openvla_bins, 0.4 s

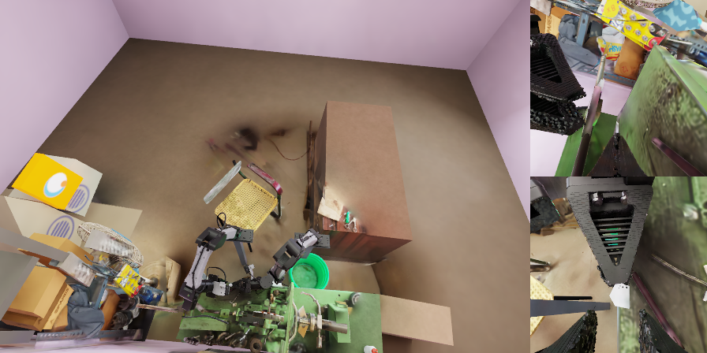R -205 557 1262, 64 28 71, -8 95 -30, 28. L -162 570 1297, -100 4 4, 4 24 97, 0. Camera 1470, 0 -52 -85

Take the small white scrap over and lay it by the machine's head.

128 128 128 128 128 128 79 128 128 128 128 127 128 0
